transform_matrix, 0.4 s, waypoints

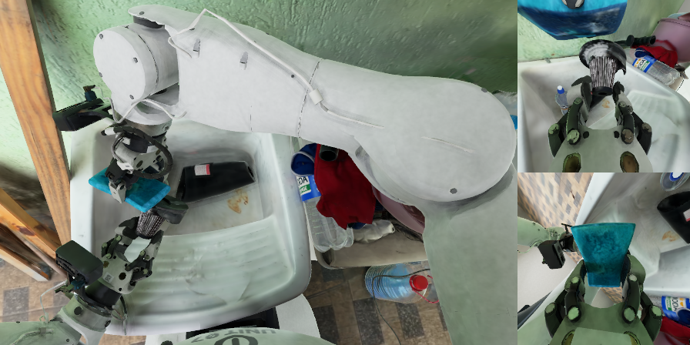R 340 153 440, -38 31 -87, 66 -57 -49, 64. L 277 148 360, 82 -58 0, -57 -80 17, 36. Camera 186 3 984, 29 -10 -95, -8 -99 8
right matrix: 0.648 0.659 -0.382 0.340 0.762 -0.567 0.314 0.153 -0.010 -0.495 -0.869 0.440; gripper: 0.064
left matrix: 0.101 -0.570 0.815 0.277 0.135 -0.804 -0.579 0.148 0.986 0.169 -0.004 0.360; gripper: 0.036

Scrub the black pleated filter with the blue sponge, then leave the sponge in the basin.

right matrix: 0.647 0.659 -0.385 0.340 0.763 -0.567 0.312 0.124 -0.012 -0.495 -0.869 0.450; gripper: 0.024
left matrix: 0.128 -0.591 0.796 0.285 0.057 -0.797 -0.601 0.160 0.990 0.122 -0.068 0.360; gripper: 0.000
